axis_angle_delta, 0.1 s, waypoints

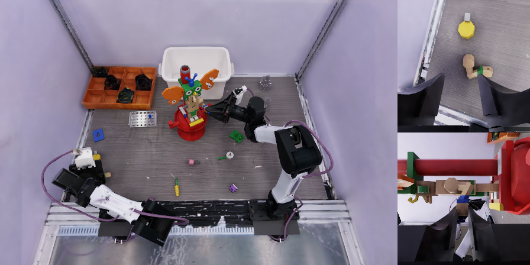R 366 -42 213, 42 91 1, 1 1 -100, 18. L 141 443 75, 73 31 -61, 27 -95 -17, 58. Camera -171 7 968, 49 -1 -87, -1 -100 0

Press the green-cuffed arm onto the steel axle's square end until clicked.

right position: 0.0 0.1 0.0; rotation: -0.41 0.77 0.49 0.3; gripper: 0.0
left position: 0.0 -1.0 -1.1; rotation: -0.97 -0.16 -0.18 3.8; gripper: 5.8
